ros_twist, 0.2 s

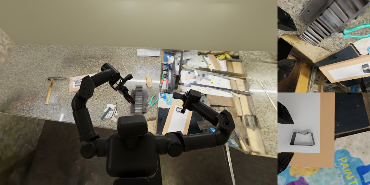R 352 -431 67, 0 0 -100, 92 -40 0, 62. L 382 14 179, -45 -46 -77, -57 -51 64, 61. Camera -127 -50 1289, 48 0 -88, -3 -100 -2

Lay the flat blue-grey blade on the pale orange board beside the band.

right_twist: {linear: {x: 0.000, y: 0.000, z: 0.000}, angular: {x: 0.00, y: 0.00, z: 0.00}}
right_gripper: {position: 0.062}
left_twist: {linear: {x: 0.023, y: 0.307, z: -0.192}, angular: {x: 0.71, y: -0.61, z: 0.00}}
left_gripper: {position: 0.062}
